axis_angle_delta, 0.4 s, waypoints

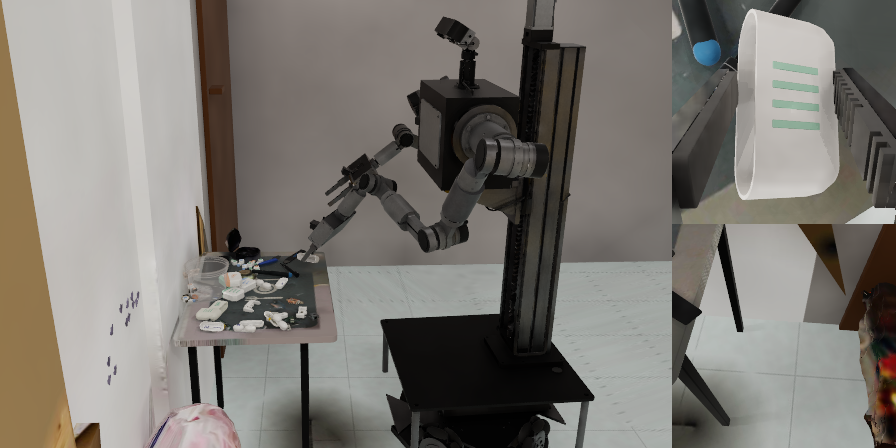R 310 -411 151, 79 -3 -62, 0 -100 4, 92. L 400 -145 61, 50 -31 -80, -51 -86 1, 34. Camera 519 1773 860, -10 -93 -34, -99 10 0

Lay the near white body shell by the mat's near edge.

right position: 0.0 0.0 0.0; rotation: 0.82 0.57 0.02 0.1
left position: -0.5 -0.9 -3.2; rotation: 0.78 0.55 0.31 0.6; gripper: 2.0
